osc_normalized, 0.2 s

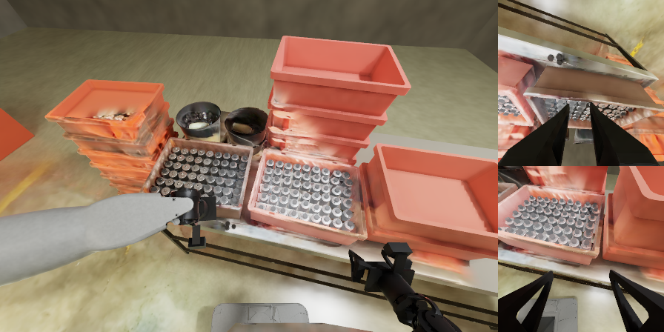R 282 -276 166, 80 -3 -60, -3 -100 1, 89. L 416 205 163, 36 3 -93, -7 100 1, 33. Base. Camera 159 60 743, 60 0 -80, 0 -100 0

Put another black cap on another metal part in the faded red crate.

[0.000, 0.000, 0.000, 0.000, 0.000, 0.000, -0.98, -0.109, -0.084, -0.001, -0.019, 0.017, -0.135, 0.26, 0.000, 0.000, 0.000]
